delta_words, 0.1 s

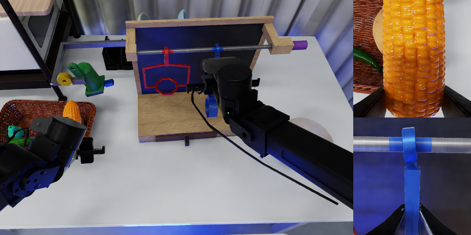R 114 455 447, -10 31 95, 99 0 10, 11. L -248 554 273, -17 77 62, 98 13 12, 46. Camera 699, 2 84 55, 100 -3 0

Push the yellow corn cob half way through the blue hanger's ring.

R tipaway 0 close 11 L right 23 up 7 away 2 tipaway 4 cw 7 tipleft 7 close 12
